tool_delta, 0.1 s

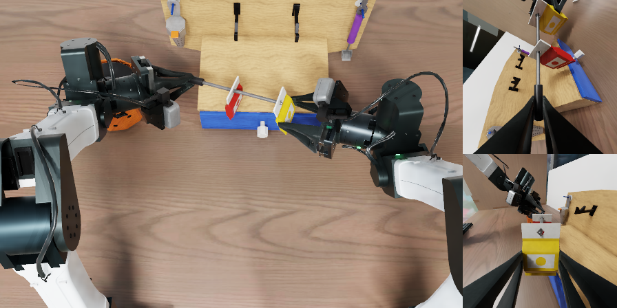R 86 760 358, -92 18 34, 35 0 94, 47. L -92 764 425, 90 24 35, -3 85 -52, 13. Camera 915, -2 94 35, 100 2 0

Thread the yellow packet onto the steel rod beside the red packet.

R500500500500500500455 L501502502500500500487
